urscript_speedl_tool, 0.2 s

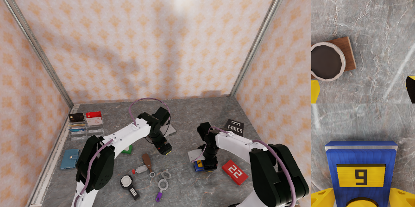R 241 770 329, 0 100 0, -13 0 99, 58. L 21 722 411, 25 96 15, 52 0 -85, 93. Camera 800, -1 72 69, 100 1 0

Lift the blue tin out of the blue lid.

speedl(in_tool([0.000, 0.000, -0.064, 0.00, 0.00, 0.00]), a=5) # right
rq_move(123) # right
speedl(in_tool([0.000, 0.000, 0.000, 0.00, 0.00, 0.00]), a=5) # left
rq_move(0) # left
